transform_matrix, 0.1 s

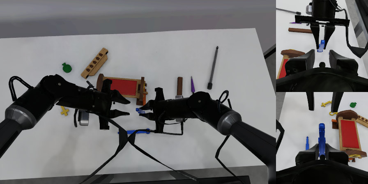R 306 -4 159, 10 67 -73, 99 -5 9, 14. L 305 57 228, -3 -71 -70, -100 4 0, 30. Camera 177 18 774, 31 -1 -95, -3 -100 0
right matrix: -0.019 0.995 0.099 0.306 0.738 -0.053 0.672 -0.004 0.674 0.086 -0.734 0.159; gripper: 0.014
left matrix: -0.028 -0.999 -0.029 0.305 -0.702 0.040 -0.711 0.057 0.712 0.001 -0.702 0.228; gripper: 0.030

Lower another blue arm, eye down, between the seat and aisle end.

right matrix: 0.046 0.998 0.037 0.304 0.695 -0.059 0.716 0.013 0.717 -0.007 -0.697 0.162; gripper: 0.000
